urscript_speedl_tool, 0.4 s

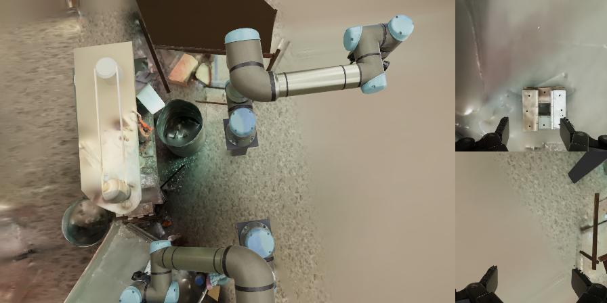R 545 1229 548, 0 100 0, -88 0 47, 87. L -329 1480 -320, 1 100 2, -92 1 39, 63. Camera 2060, 0 99 16, 100 0 0

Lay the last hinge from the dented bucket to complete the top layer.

speedl(in_tool([0.000, 0.000, 0.000, 0.00, 0.00, 0.00]), a=5) # right
rq_move(0) # right
speedl(in_tool([-0.083, 0.038, -0.084, 0.00, 0.03, 0.00]), a=5) # left
rq_move(2) # left
